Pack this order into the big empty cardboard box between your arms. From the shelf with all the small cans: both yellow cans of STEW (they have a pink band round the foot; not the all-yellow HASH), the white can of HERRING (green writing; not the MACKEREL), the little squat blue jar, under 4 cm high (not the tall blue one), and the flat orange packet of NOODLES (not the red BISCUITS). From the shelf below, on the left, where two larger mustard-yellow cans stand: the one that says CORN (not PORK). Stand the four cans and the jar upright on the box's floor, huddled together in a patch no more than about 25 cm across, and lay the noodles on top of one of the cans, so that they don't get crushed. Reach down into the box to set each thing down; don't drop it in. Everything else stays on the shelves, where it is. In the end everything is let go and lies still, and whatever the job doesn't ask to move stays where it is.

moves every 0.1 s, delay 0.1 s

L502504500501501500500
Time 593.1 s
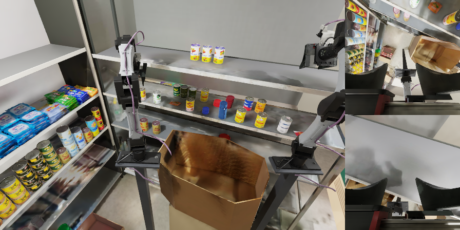C537 R669594476505554584600500494087 L445623485502590544600499497087

L503508501502501500500
L504515506506502500500
L507516508510503500500
L511525511513504499500
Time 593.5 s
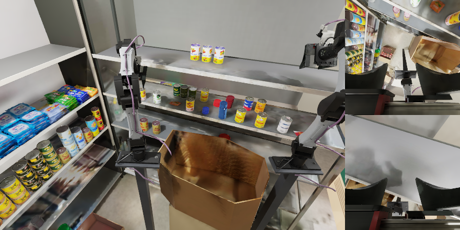C537 R669594476505554584600500494087 L445629488502589545600499497087

L514533515514506499500
L516542517514507498500
L518545519515507497500
L518545519515508496500
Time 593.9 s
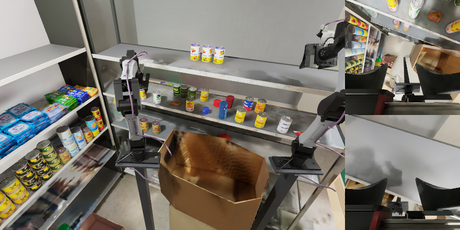C537 R669594476505554584600500494087 L447643495503580559600501493087

L519543518515508496500
L519545518513508496500
L520548518512508495500
L520545521511508495500
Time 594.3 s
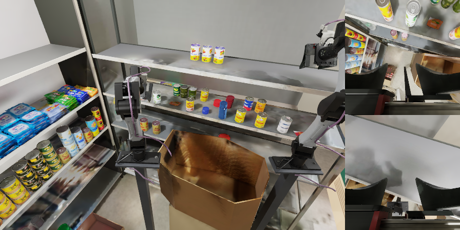C537 R669594476505554584600500494087 L450660504508568573599502488087

L520545523509508495500
L522535535509507495500
L523524547510507496500
L523515552508505496500
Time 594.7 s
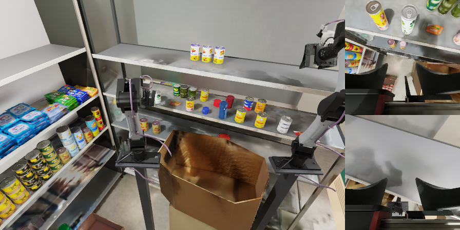C537 R669594476505554584600500494087 L454674515514557581598502482087

L522510552505504496500
L519496552506502497500
L516487549506501497500
L511484536506500498500
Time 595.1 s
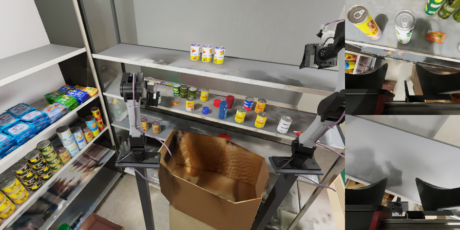C537 R669594476505554584600500494087 L460682529518555582598500478087

L507483527505500498500
L505485517504500499500
L504486513504500499500
L504489510503500499500
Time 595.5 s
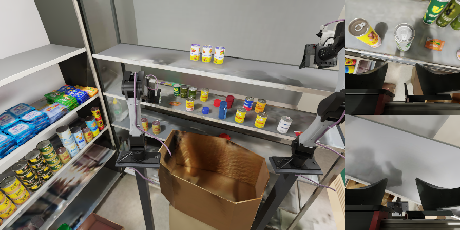C537 R669594476505554584600500494087 L461680535519553583597500478087

L504490509503500499500
L504490509
L504490509
L504490509
L504490509
L504491508
L503494505
